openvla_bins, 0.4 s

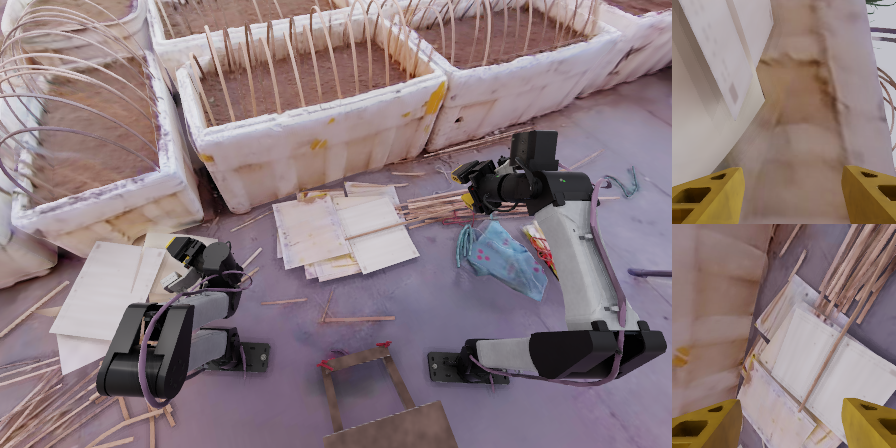R 304 -89 685, -28 -14 95, 53 80 28, 50. L -417 66 740, -91 -34 24, -3 -51 -86, 49. Camera 832, 2 -53 -85

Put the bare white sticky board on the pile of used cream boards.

128 128 128 128 128 128 136 128 128 128 128 128 128 134
